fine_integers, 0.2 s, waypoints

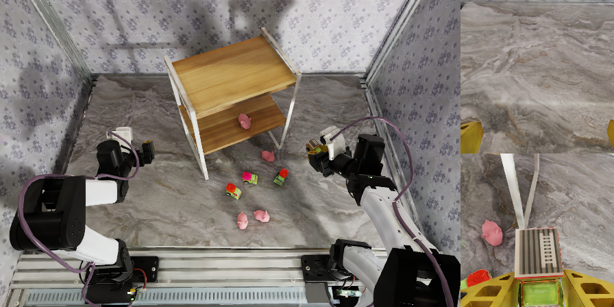R 311 -262 131, 73 41 -54, 51 -86 3, 29. L 380 321 69, 89 2 -45, 4 -100 2, 93. Camera -112 -4 852, 50 0 -86, -1 -100 -1
31061,-26244,13115,-24835,-7037,-13632,2908,37953,32094,6904,-26743,-657,-16406,9300

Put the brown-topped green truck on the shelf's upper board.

29766,-24592,18603,-25541,-6258,-12752,2466,37961,32091,6921,-26741,-658,-16415,9300
